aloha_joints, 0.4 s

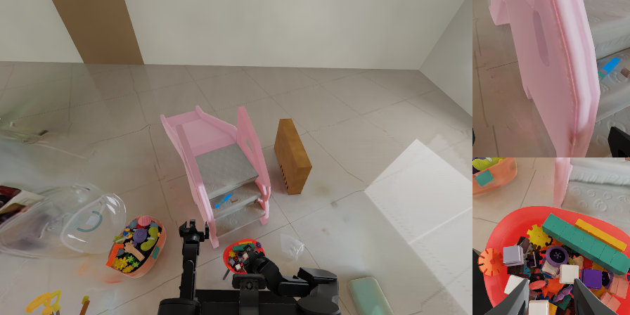R joints -28 25 76 -140 -8 -45 85, 262 -15 518, 53 46 -71, 66 -75 0, 35. L joints -1 -6 3 112 4 1 -42, 449 238 467, 93 2 -36, 1 -100 -3, 99. Camera -53 45 1550, 67 -1 -75, 0 -100 1
[-0.021, -0.101, 0.045, 1.959, 0.074, 0.012, -0.740, 0.99, -0.496, 0.430, 1.326, -2.439, -0.133, -0.782, 1.486, 0.35]

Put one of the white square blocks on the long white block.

[-0.021, -0.101, 0.045, 1.959, 0.074, 0.012, -0.740, 0.99, -0.411, 0.480, 1.404, -2.440, -0.093, -0.785, 1.377, 0.34]
